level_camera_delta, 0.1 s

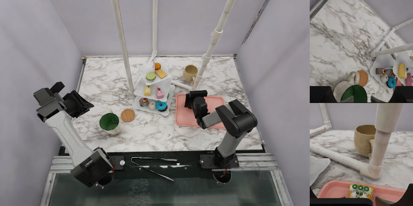R 228 934 549, -8 33 94, 100 0 8, 56. L -307 718 373, 22 69 69, 77 -56 32, 32. Camera 961, 0 87 49, 100 0 0

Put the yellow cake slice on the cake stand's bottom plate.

R499501499500500500494 L500500500500500500501
